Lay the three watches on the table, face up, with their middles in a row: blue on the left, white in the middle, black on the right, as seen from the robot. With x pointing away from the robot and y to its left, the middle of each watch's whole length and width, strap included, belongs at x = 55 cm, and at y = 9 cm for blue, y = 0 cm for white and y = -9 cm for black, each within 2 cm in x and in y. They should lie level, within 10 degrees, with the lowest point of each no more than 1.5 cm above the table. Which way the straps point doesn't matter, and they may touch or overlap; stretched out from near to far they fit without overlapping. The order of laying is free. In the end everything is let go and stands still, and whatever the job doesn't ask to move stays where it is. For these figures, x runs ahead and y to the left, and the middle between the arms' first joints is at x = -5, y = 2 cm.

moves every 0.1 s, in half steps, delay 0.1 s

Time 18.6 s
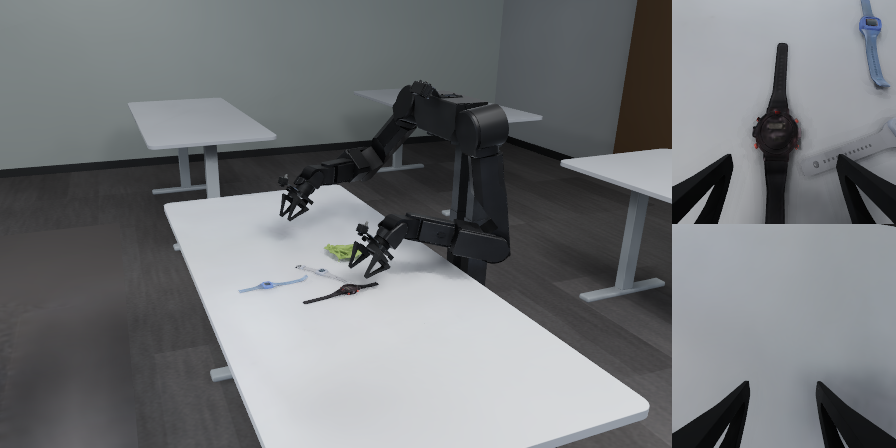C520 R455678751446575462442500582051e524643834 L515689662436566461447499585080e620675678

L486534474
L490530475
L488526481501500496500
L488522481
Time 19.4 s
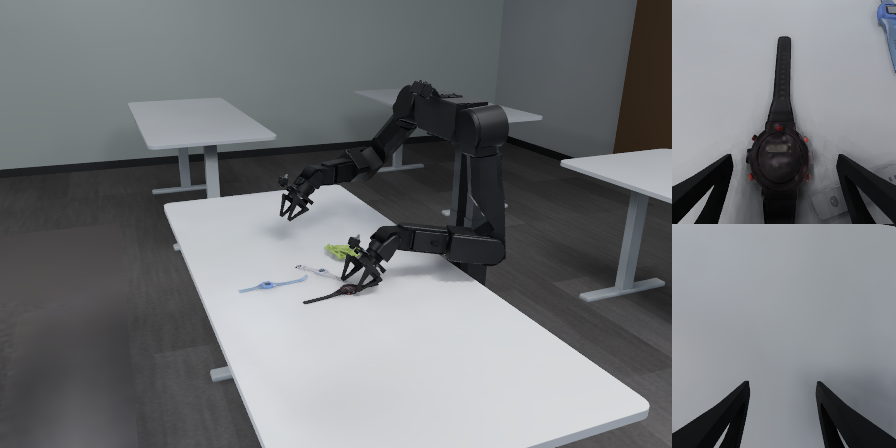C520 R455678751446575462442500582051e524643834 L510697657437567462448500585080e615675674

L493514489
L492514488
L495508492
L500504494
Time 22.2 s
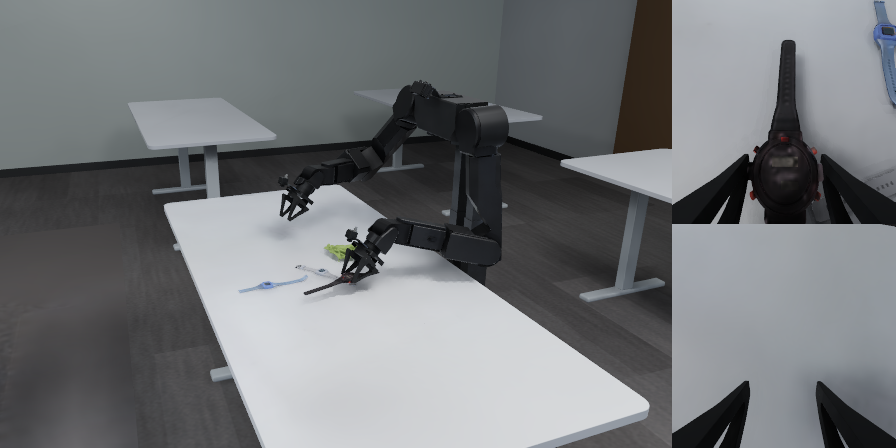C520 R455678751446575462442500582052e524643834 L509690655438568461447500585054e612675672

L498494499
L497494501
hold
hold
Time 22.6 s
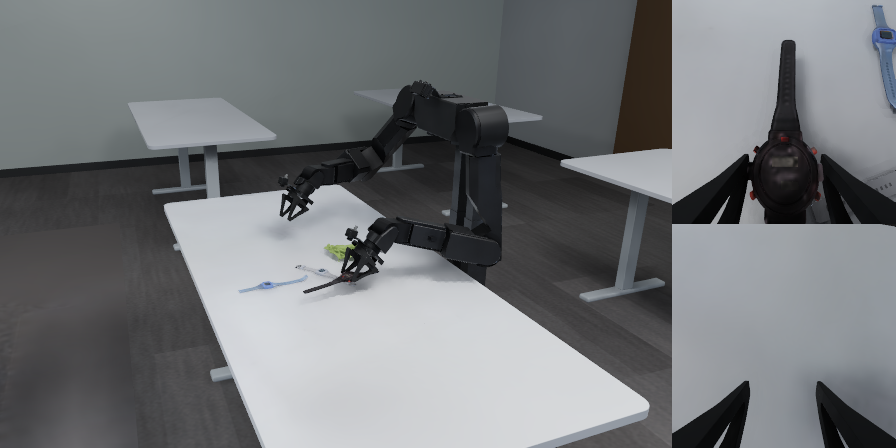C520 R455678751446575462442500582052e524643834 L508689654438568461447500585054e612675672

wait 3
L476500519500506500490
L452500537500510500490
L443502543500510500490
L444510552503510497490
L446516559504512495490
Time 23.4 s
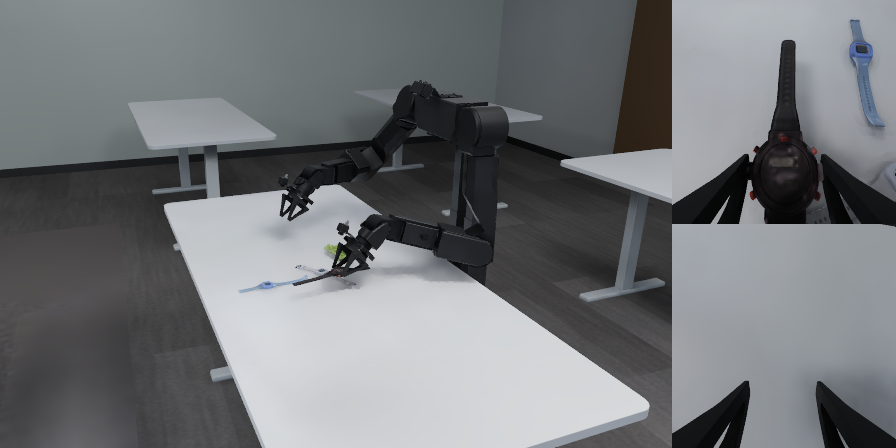C520 R455678751446575462442500582052e524643834 L500687659435566463451501587054e605676672

L437512560503512497490
L456510543503508499490
L458512544503508497490
L454516549503510497490e452494501
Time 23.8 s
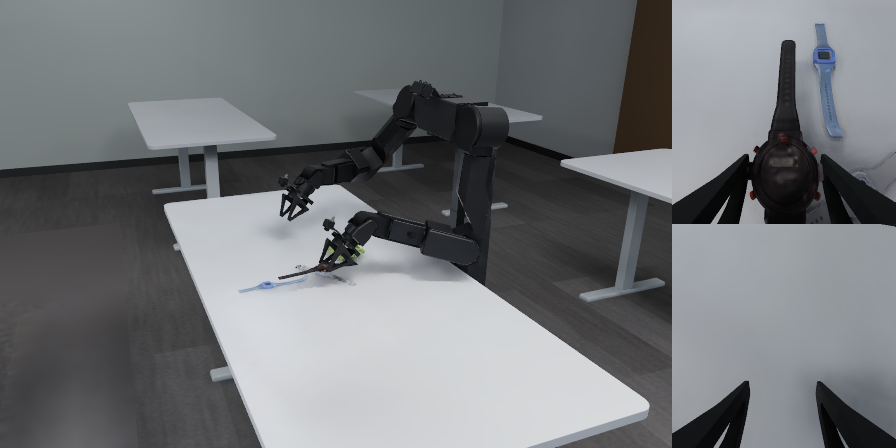C520 R455678751446575462442500582052e524643834 L491687667433566467457501590054e596675674

L436510562503512497490e435490501
L453506545503510497490
L458510544503508497490
L453516551503510497490
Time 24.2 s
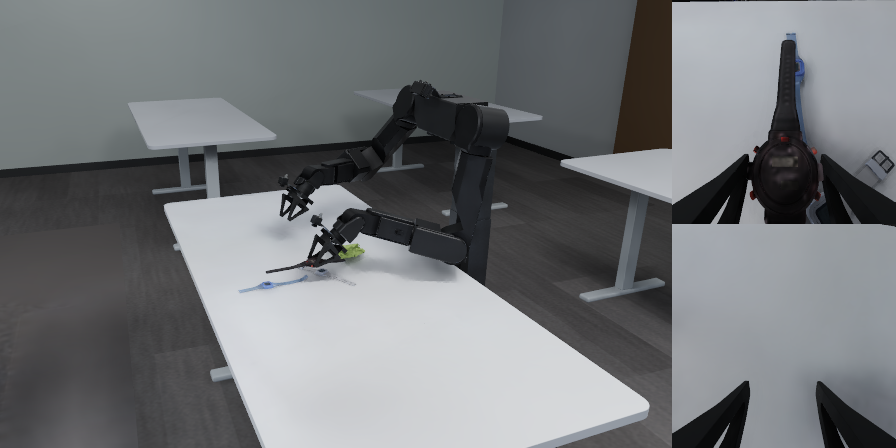C520 R455678751446575462442500582052e524643834 L481686673431566471462502593054e587674673

L439512567503514497490
L456508550505510498490e451486499
L459512547506510496490e451484494
L451512546500512496490
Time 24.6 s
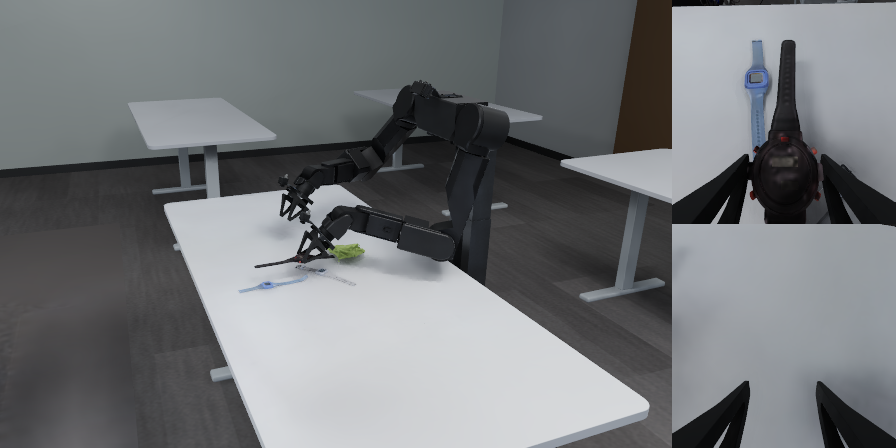C520 R455678751446575462442500582052e524643834 L472686683429566477469499595054e578672675

L442514547500510496490
L458510544503508497490
L460510556503510497490e451480505
L453514553501510496490e444474501
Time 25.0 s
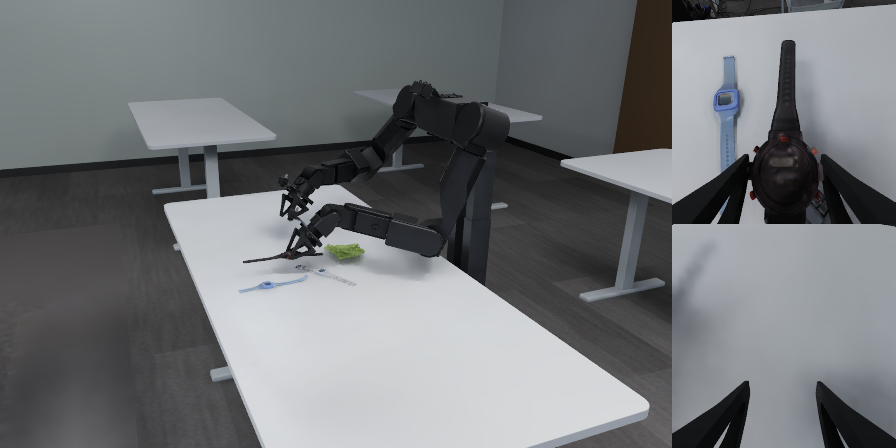C520 R455678751446575462442500582052e524643834 L463686689428566481474500597054e569668675

L439510554497514497490
L460510538503508497490
L464518546504508495490
L455524552504510495490e448468515
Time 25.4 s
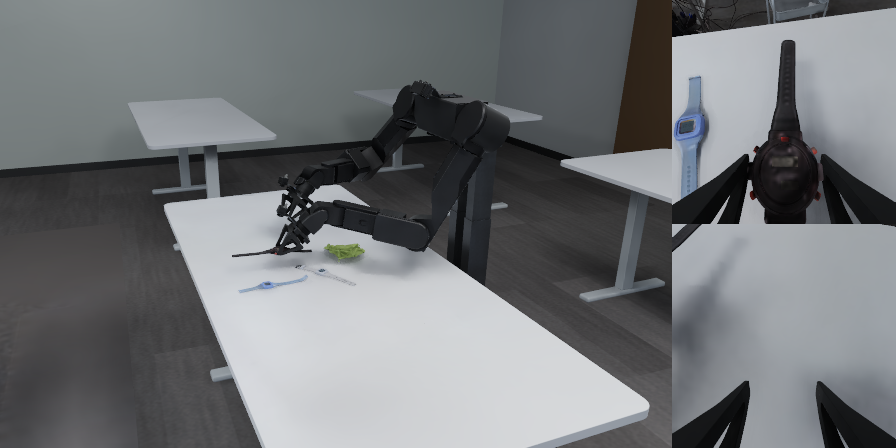C520 R455678751446575462442500582052e524643834 L453686696426566485481501598054e559663676

L447520557502512494490e435458514
L462508539497508497490
Re500500500 L489514524502502494490e477484504
L495534526504504495490
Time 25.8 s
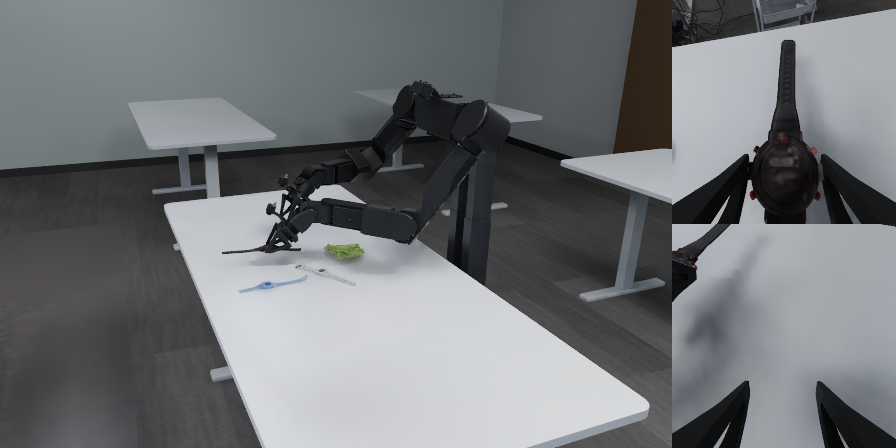C520 R455678751446575462442500582052e524643834 L445687702426566489486501599054e550658677

L485536524499508497490
L482538519500506494490
L486532527502506494490e473478509
L493518525e477482504
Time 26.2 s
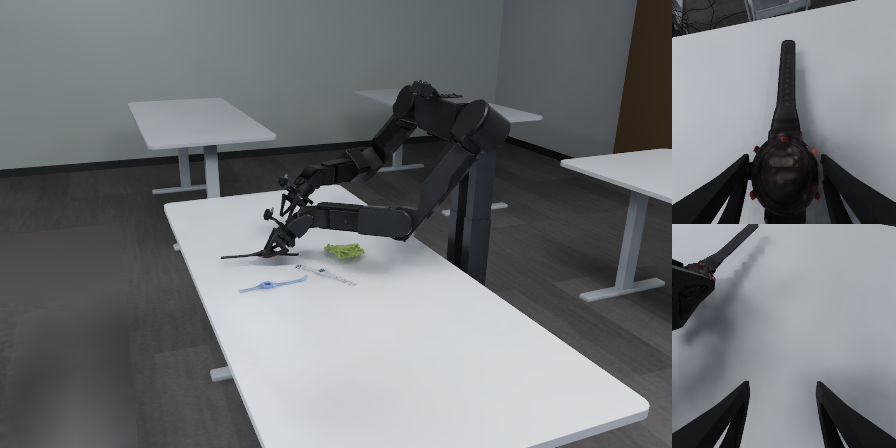C520 R455678751446575462442500582052e524643834 L442692705426567492490501600054e547655677

L498516512
L502522507
L504530506
L504528508
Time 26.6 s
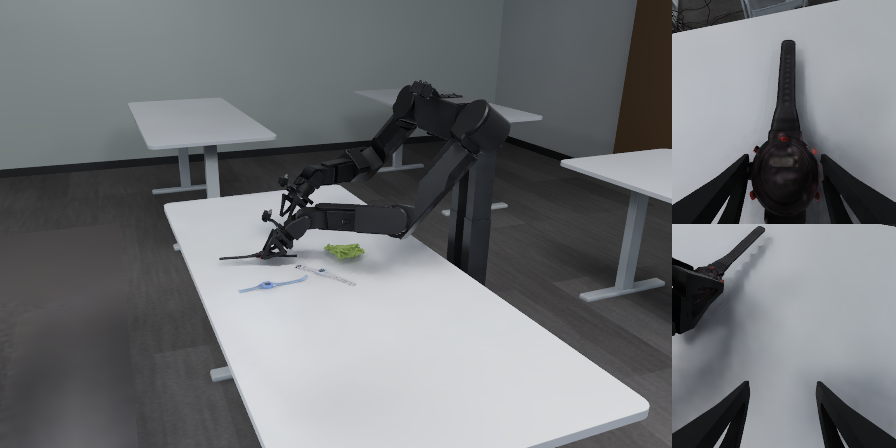C520 R455678751446575462442500582052e524643834 L441694706426566492491502600054e545653677

L504526512e491492501
L503524516e489490502
L499514508
L501512503
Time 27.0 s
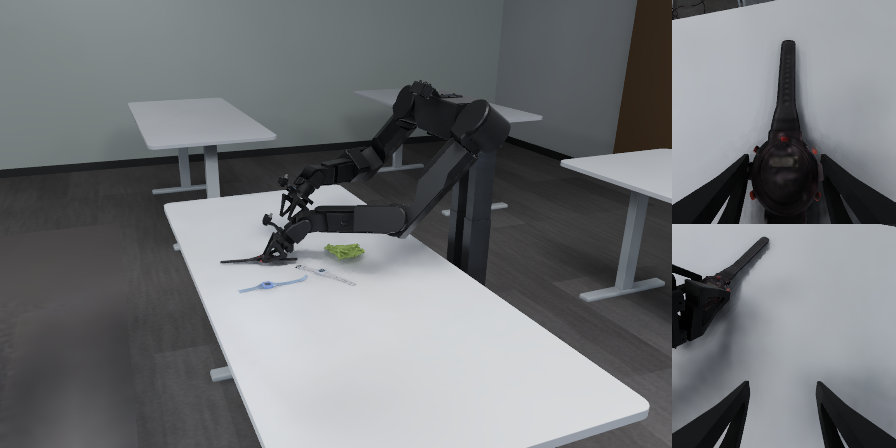C520 R455678751446575462442500582052e524643834 L441697707426567494492501600054e544652677

L504512501
L503510503
L503508503
L503506503
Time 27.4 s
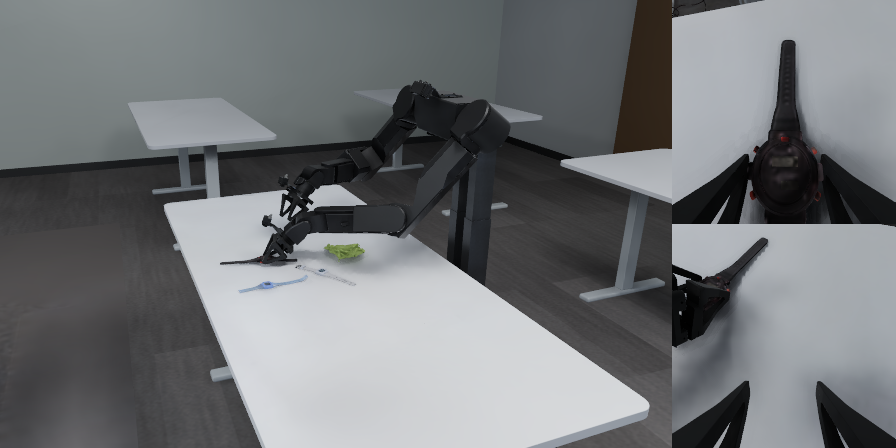C520 R455678751446575462442500582052e524643834 L441698707426567493492501600054e544652677

L502502505
L502504507
L502502507
L502502507
L502500507
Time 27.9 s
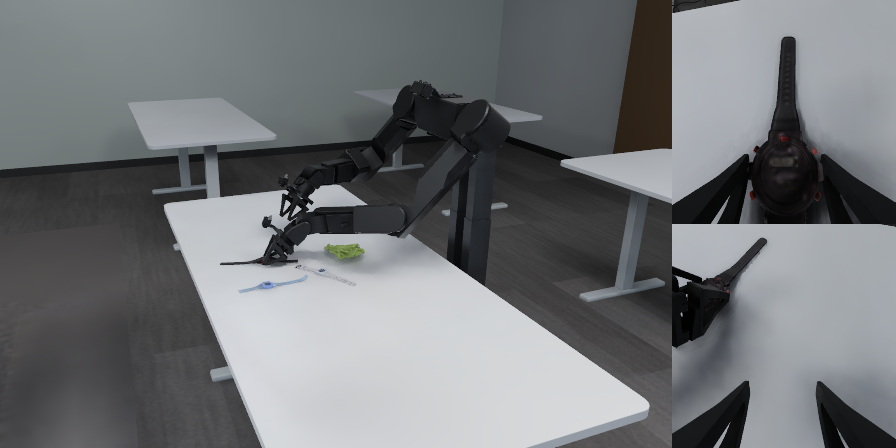C520 R455678751446575462442500582052e524643834 L441699707427568493492501600054e544652677

L500500504
hold
hold
L501500503500500500520
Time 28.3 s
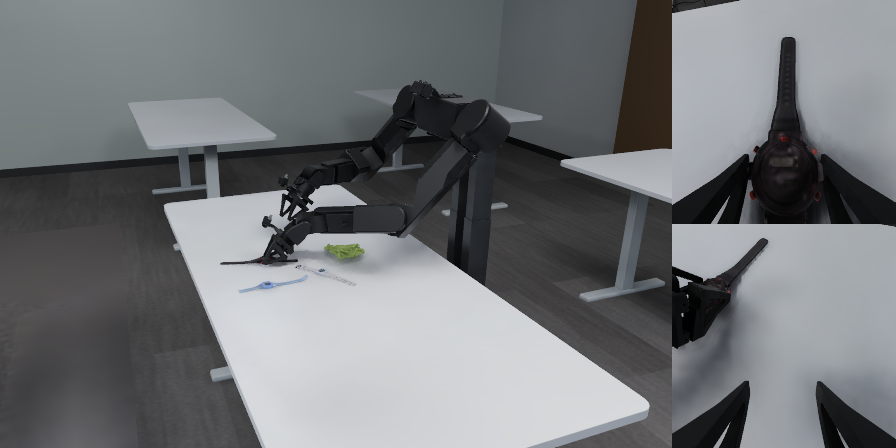C520 R455678751446575462442500582052e524643834 L441699707427568493492501600054e543652678

L501500503500500500520
L499500502500500500518
hold
hold
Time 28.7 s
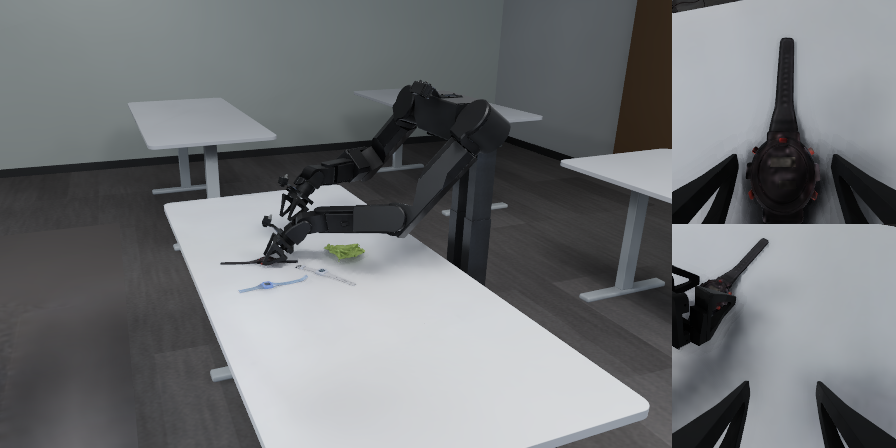C520 R455678751446575462442500582052e524643834 L441699708427568494492501600072e543652678

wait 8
L501472498
L501446498500502500500
L519422488499518502500
L544422467498528499500
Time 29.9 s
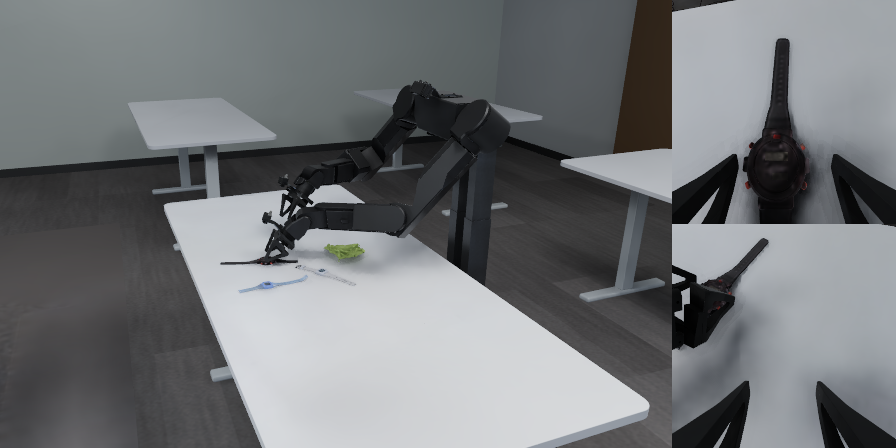C520 R455678751446575462442500582052e524643834 L443694710429571496494499600072e544652675

L561448440496528500500
L569478451496526499500e555508399
L574498474498524495500e554508420
L574500474498524495500
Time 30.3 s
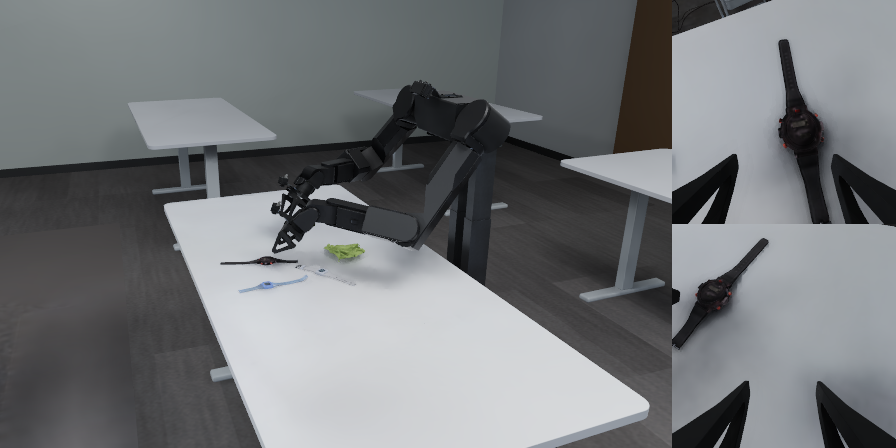C520 R455678751446575462442500582052e524643834 L453686701432573507512502599072e552653658

L574500468500524496500
L572504463498524495500
L574508462496524494500
L575504464498524495500
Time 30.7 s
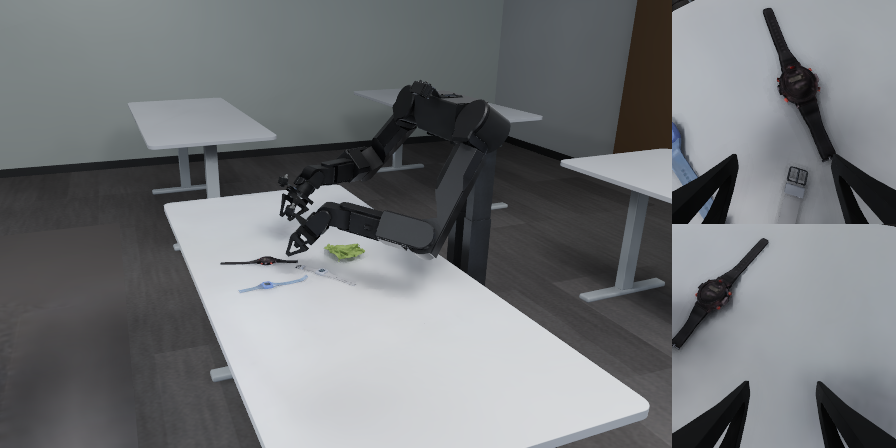C520 R455678751446575462442500582052e524643834 L466686696437576518529502596072e561653645

L575504466498522493500
L573506463496522492500
L567504470498520495500
L560504471497516497500
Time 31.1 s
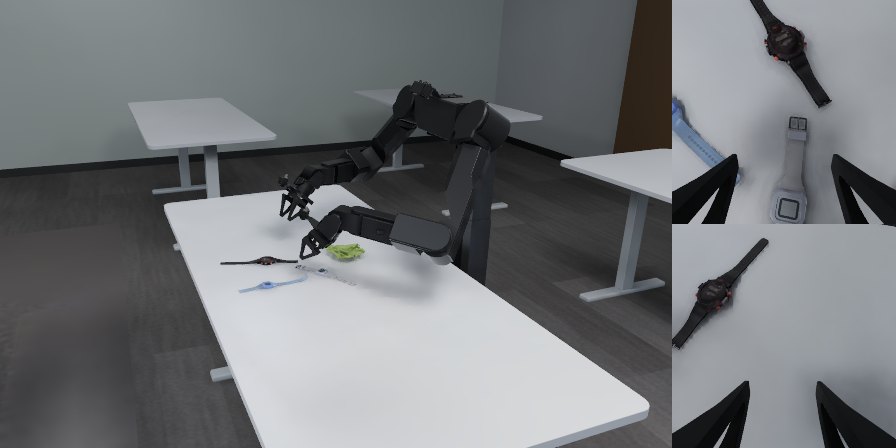C520 R455678751446575462442500582052e524643834 L478687691444578527544501590072e569651634

L551508477498514495500
L543506482498512495500
L536504484497510497500
L533504487499508497500
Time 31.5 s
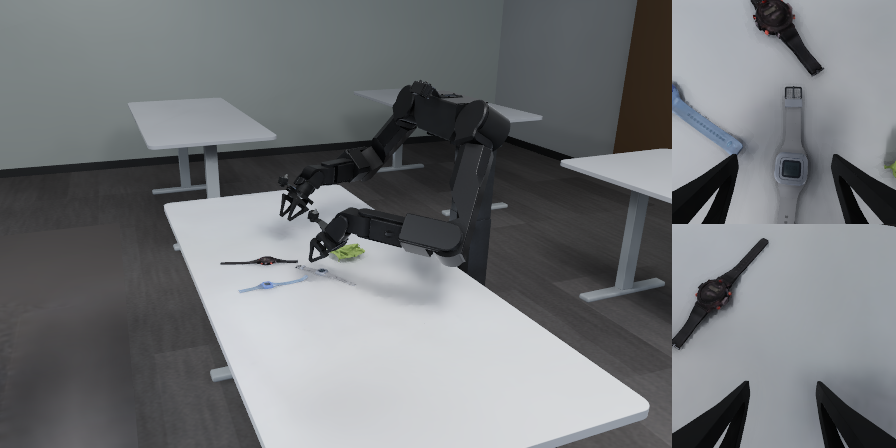C520 R455678751446575462442500582052e524643834 L485687687448580530552501586072e575648628

L530506488500508496500
L529506490500506496500
L526504488497506497500
L527504491499506497500
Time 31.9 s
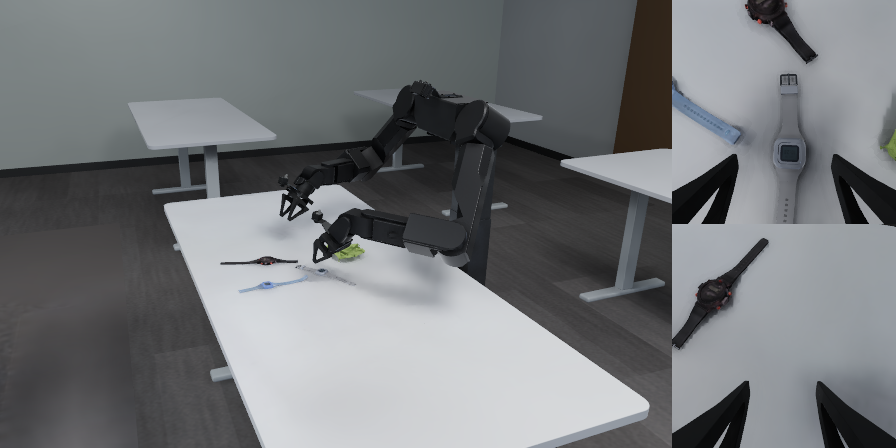C520 R455678751446575462442500582052e524643834 L489687685451581532555500583072e577647625

L526506488499506497500
L521506491
L517506494
L513504499
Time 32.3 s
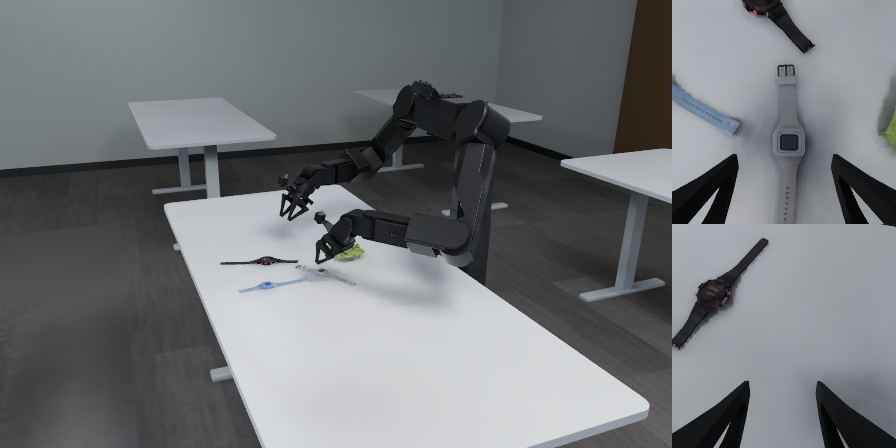C520 R455678751446575462442500582052e524643834 L491688684452581533558500582072e578646624

L513504499
L514504497
L514504497
L511504498
L507504498
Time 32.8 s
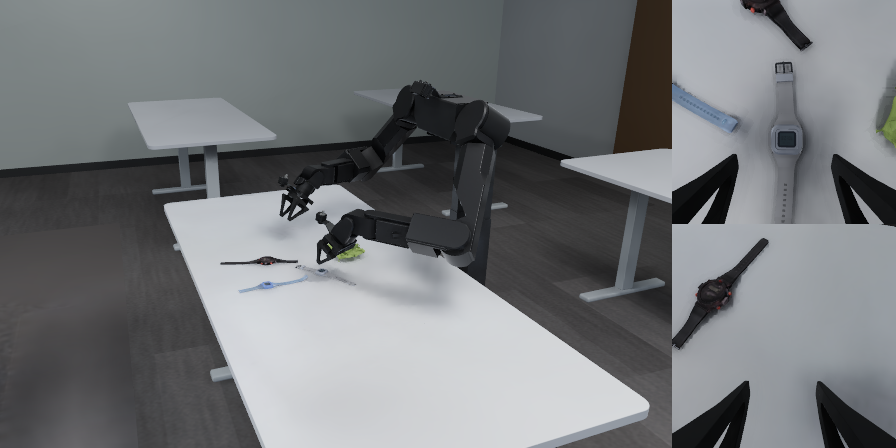C520 R455678751446575462442500582052e524643834 L492688684453582533558500582072e579645623

hold
hold
hold
hold
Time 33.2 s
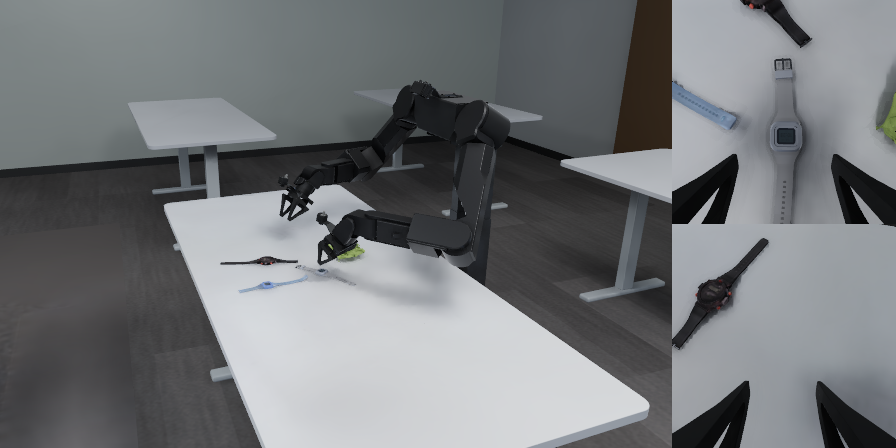C520 R455678751446575462442500582052e524643834 L492688684453582533558500581072e579645623

hold
L494518504500500500490
L488532508500500500490
L486544508499500497494
L485540511
L488522515
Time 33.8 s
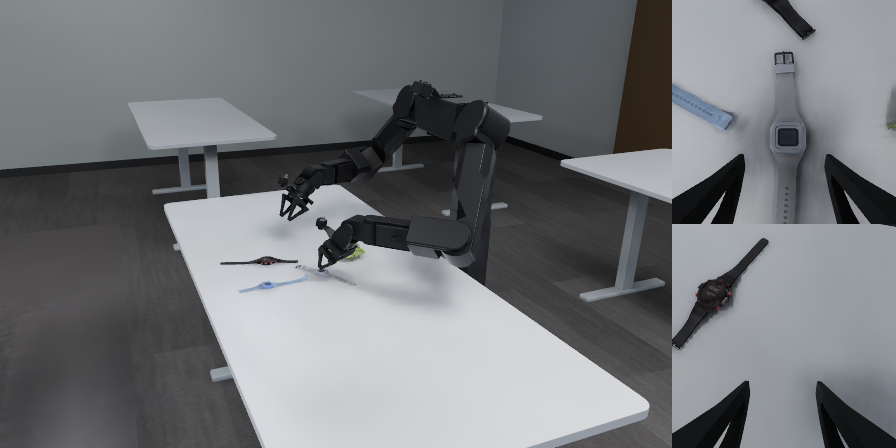C520 R455678751446575462442500582052e524643834 L492693684453582533558500581062e579646624

L489516513
L487516512
L484518513
L486518516
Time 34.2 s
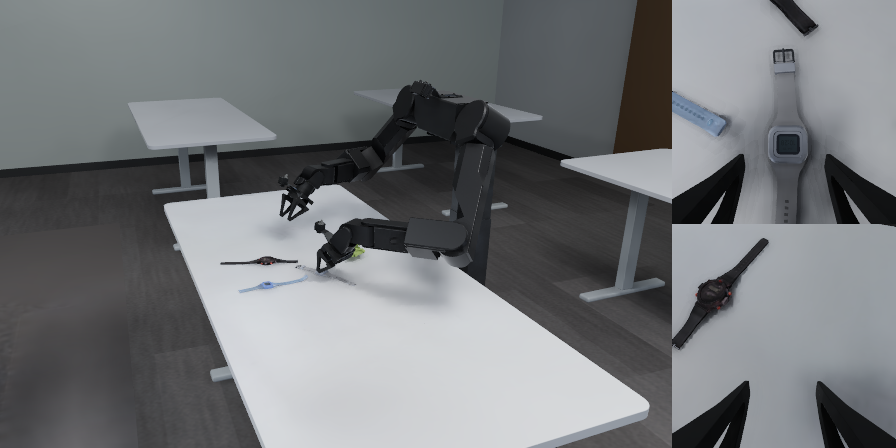C520 R455678751446575462442500582052e524643834 L491696685454582533558500581062e577647625

L484516513
L484516513
L485512511
L488506508
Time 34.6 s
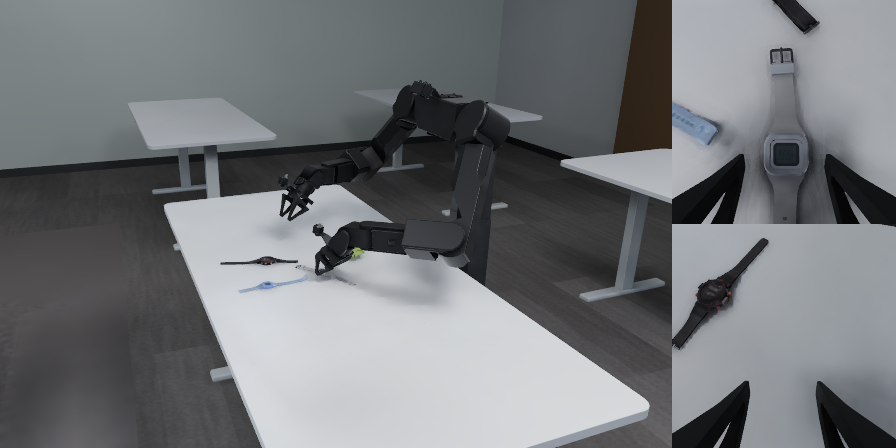C520 R455678751446575462442500582052e524643834 L489699686454582534558500581062e576648627

L489500507
L488498508
L488498508
L488498508
L491498507
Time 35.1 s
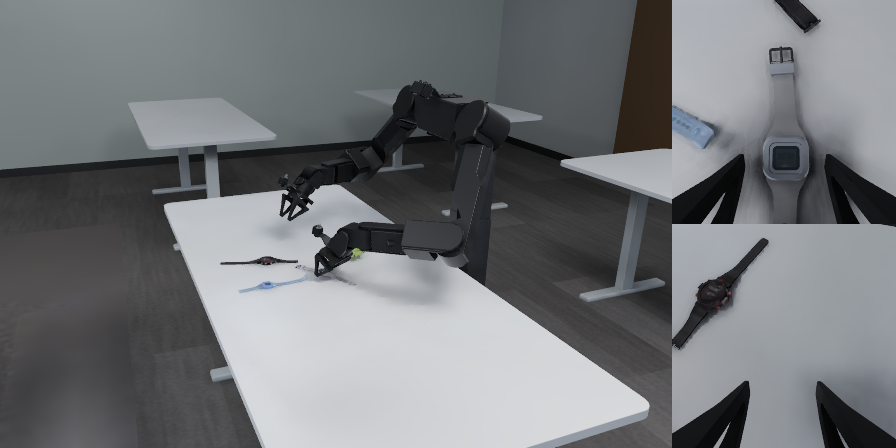C520 R455678751446575462442500582052e524643834 L489699687454582534559500581062e576648628

L494500500
L496498499
L496498499
L497496501
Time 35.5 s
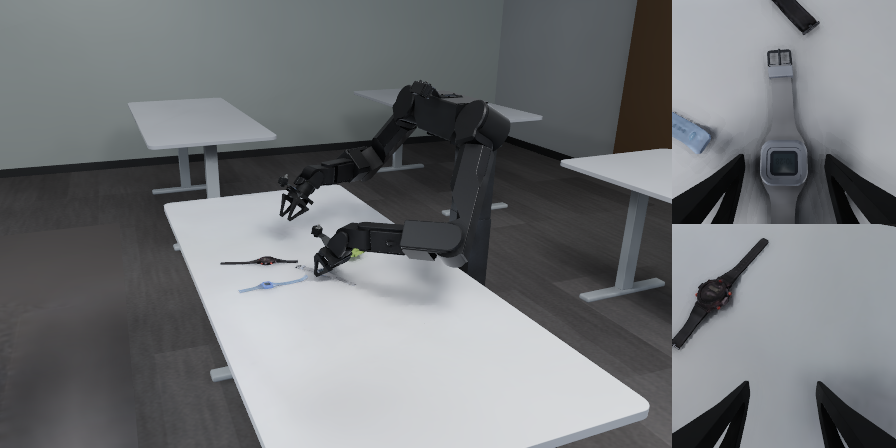C520 R455678751446575462442500582052e524643834 L489700687454582534558499581062e575649628

L496496500
L497496501
L498496499
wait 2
L498498499500500500460
L498498499500500500460
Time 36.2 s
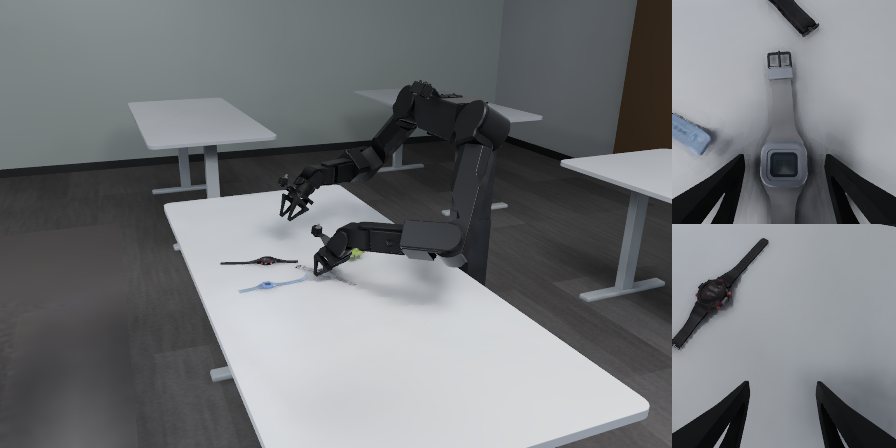C520 R455678751446575462442500582052e524643834 L488699687454582534559500581055e575649628

L500498500500500500460
L502500501500500500466
L502502501500500500466
L502502501500500500466
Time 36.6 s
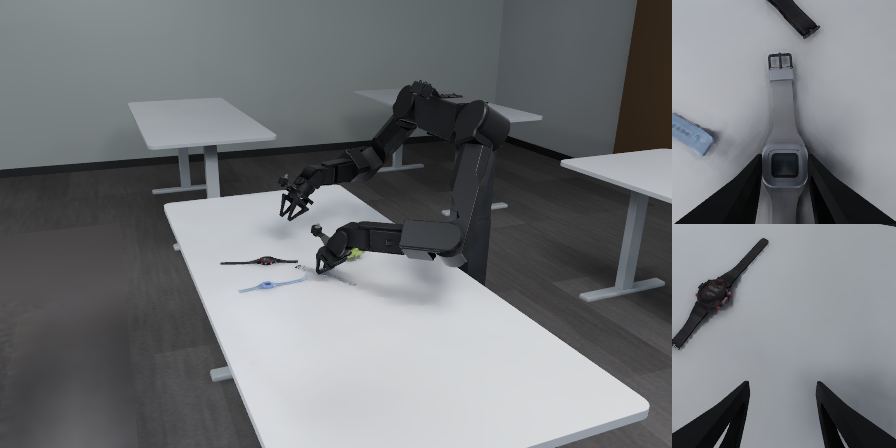C520 R455678751446575462442500582052e524643834 L488699687454582534559500581035e575648628

L502460501
L502418501
L496424505
L488452491501500509490
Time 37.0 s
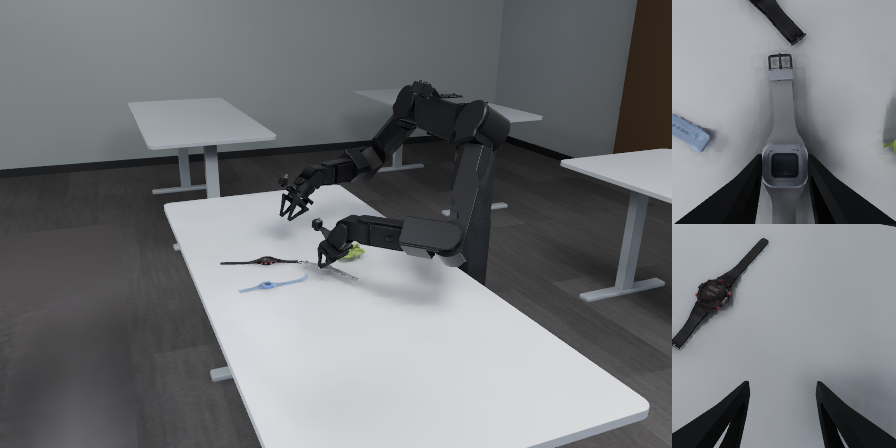C520 R455678751446575462442500582052e524643834 L489692690456583534559499580035e574648628

L501494485
L506504485
L505504487
L505504487
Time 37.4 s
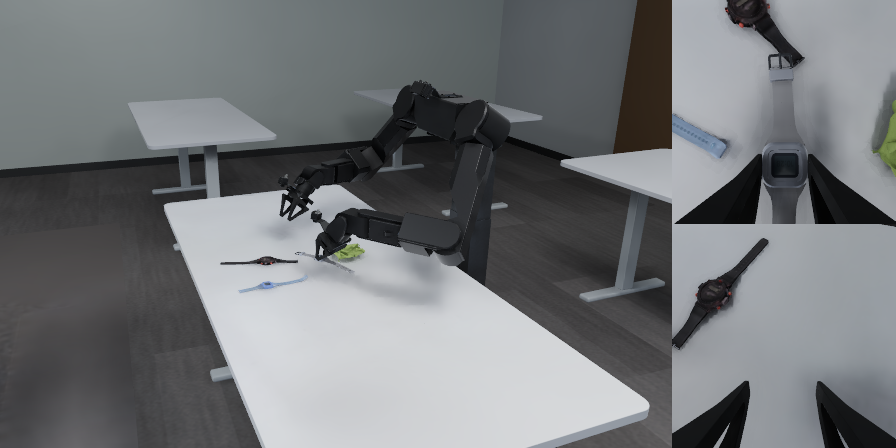C520 R455678751446575462442500582052e524643834 L488689689454582534560500580035e574647627

L504502491
L501500496
hold
hold
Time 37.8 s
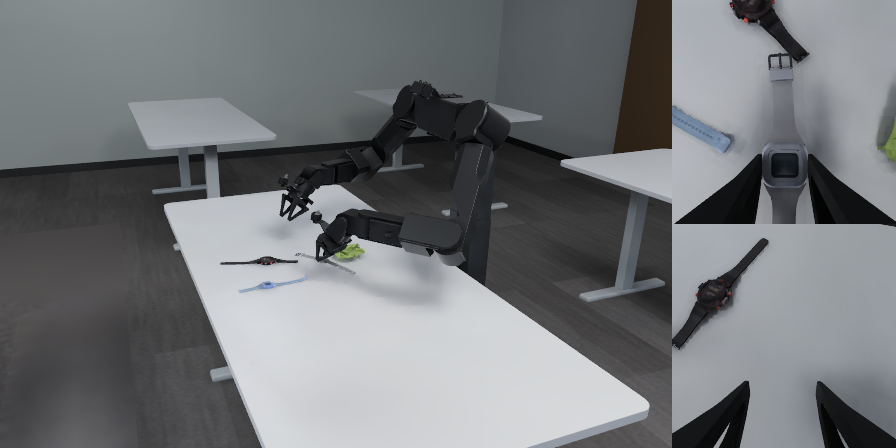C520 R455678751446575462442500582052e524643834 L488689688454582533559501581035e574647627

L473500498500484500490
L441500497500470500490
L422500509502466501490
L417500522503468499490
L413494510500466500490
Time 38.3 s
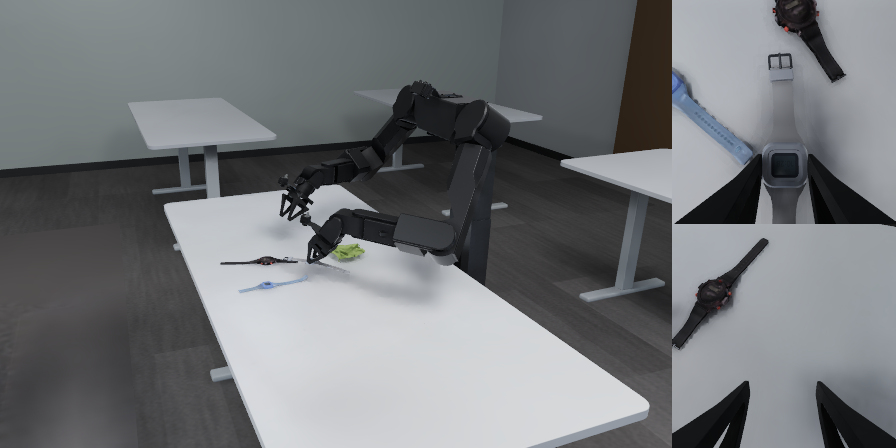C520 R455678751446575462442500582052e524643834 L479690686449582523541500591035e569649632

L409490502499464502490
L414494506499466502490
L416498509500466500490
L416498507500466500490
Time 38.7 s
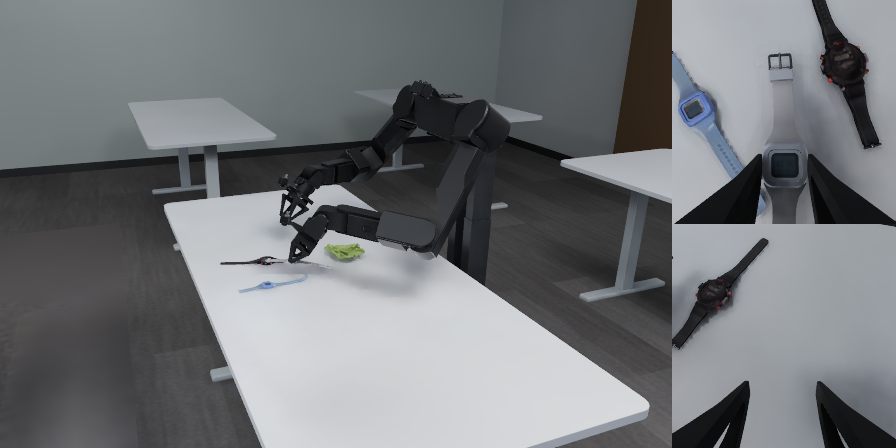C520 R455678751446575462442500582052e524643834 L463689685444582509516500599035e558650644

L415498505500464500490
L417506505500466500490e431482581
L424512508500468500490
L452514510501478496490
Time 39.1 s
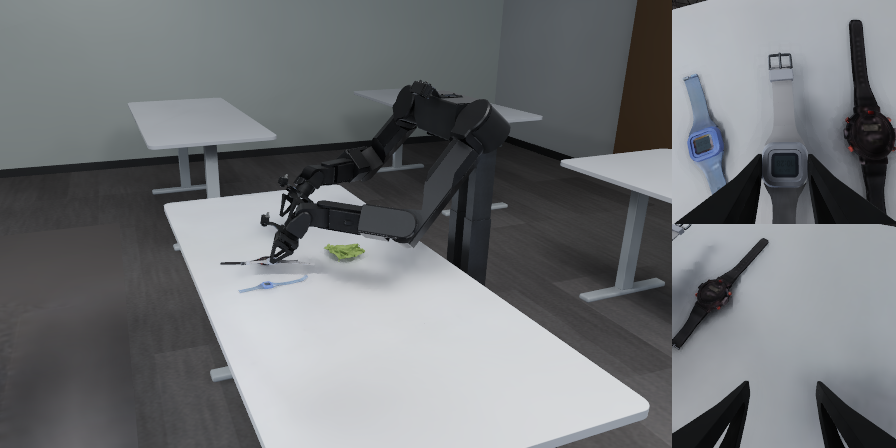C520 R455678751446575462442500582052e524643834 L448689685442581495491500600035e547648656

L467520507498484495490
L472524500498484499490
L474524507498486499490
L480518514501488498490
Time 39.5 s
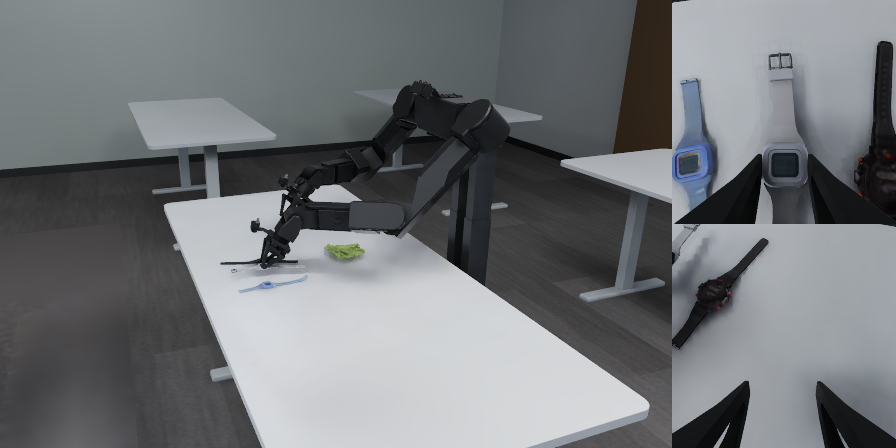C520 R455678751446575462442500582052e524643834 L442694684444582487478500598035e541646665

L484512513
L489510511
L494510511e485484505
L495510513e485484505
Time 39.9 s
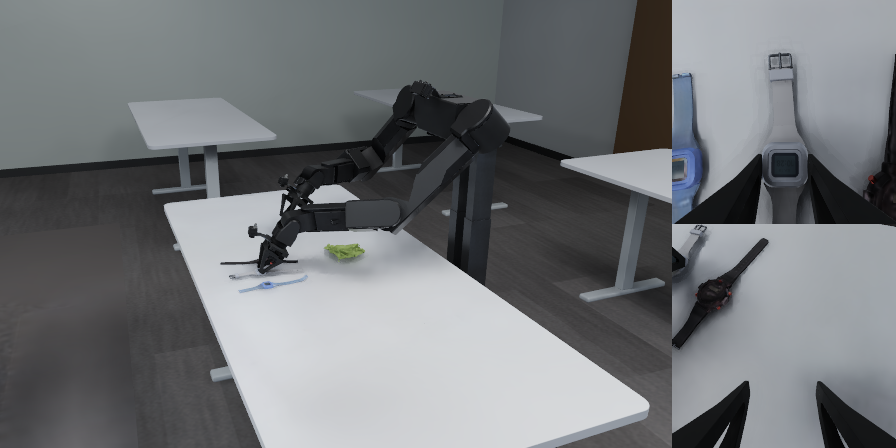C520 R455678751446575462442500582052e524643834 L441698684445583486472499596035e538645668

L490504505493504502490
L492506504
L496504505
L498504510
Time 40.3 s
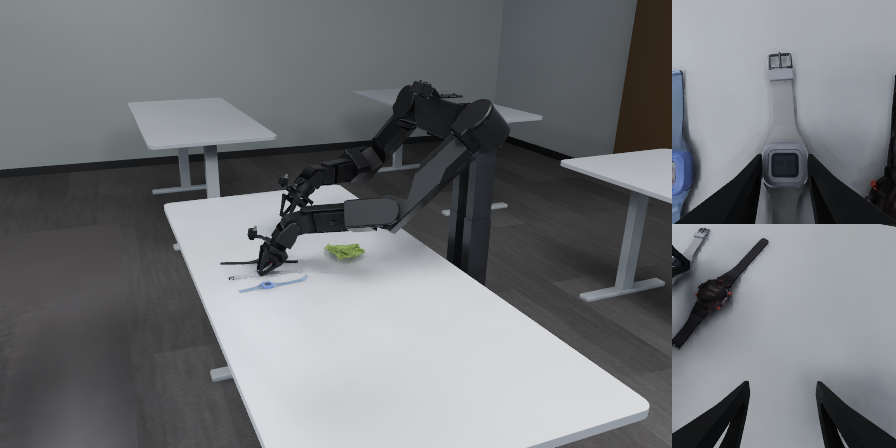C520 R455678751446575462442500582052e524643834 L440699684444582485473499596035e537643668

L498504510
L498504510
L498504510
L498504510
L500504511
L501504509
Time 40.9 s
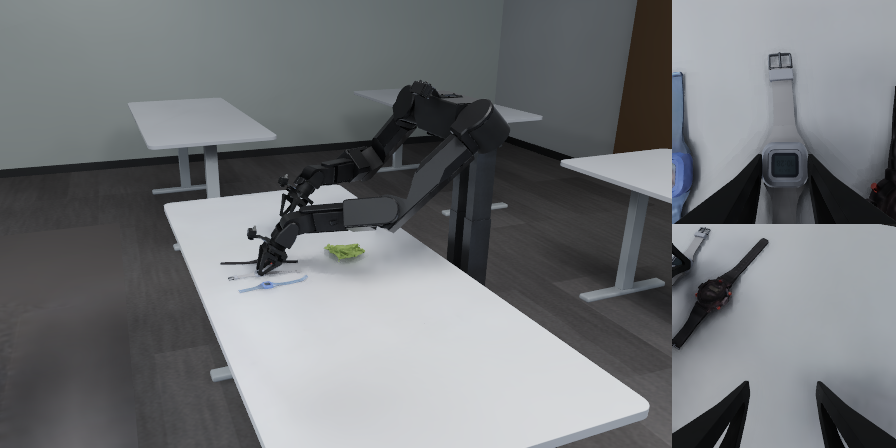C520 R455678751446575462442500582052e524643834 L440699684445582484473500596035e537643669

L499502508
L500500506
L502500507
L500500504
